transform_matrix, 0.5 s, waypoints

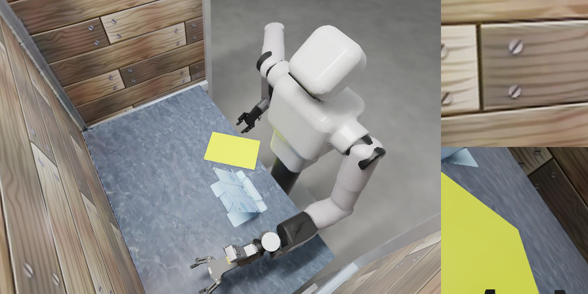R 69 -280 56, 96 27 -10, 24 -58 78, 43. L 570 218 136, 95 -14 -27, -14 -99 2, 70. Camera 570 357 1075, -29 -48 -83, -86 51 0
right matrix: -0.153 0.241 0.958 0.069 0.769 -0.580 0.269 -0.280 0.621 0.778 -0.096 0.056; gripper: 0.043
left matrix: 0.270 -0.140 0.952 0.570 -0.020 -0.990 -0.140 0.218 0.963 0.019 -0.270 0.136; gripper: 0.070

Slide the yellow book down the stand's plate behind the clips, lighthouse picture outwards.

right matrix: -0.224 0.178 0.958 -0.006 0.973 -0.022 0.231 -0.215 0.062 0.984 -0.169 0.007; gripper: 0.044
